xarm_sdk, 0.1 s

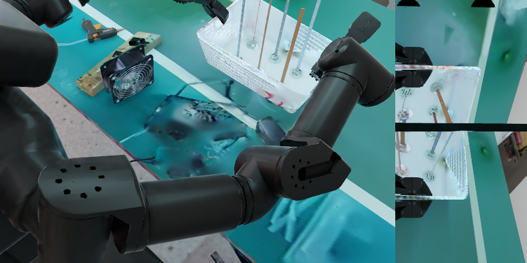R 723 -245 167, 57 23 -79, 4 -97 -25, 8. L 714 118 167, 49 -20 -85, 3 -97 25, 8. Camera -14 -456 914, 41 38 -83, 68 -74 -1
right.set_servo_cartesian([722.9, -245.5, 166.5, -162.3, -34.2, -7.9])
right.set_gripper_position(61)
left.set_servo_cartesian([713.9, 118.4, 167.1, 163.7, -27.9, 9.7])
left.set_gripper_position(67)

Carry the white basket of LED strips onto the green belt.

right.set_servo_cartesian([742.9, -244.8, 157.6, -162.2, -34.8, -7.0])
right.set_gripper_position(0)
left.set_servo_cartesian([725.4, 119.6, 155.0, 163.5, -27.9, 11.0])
left.set_gripper_position(0)
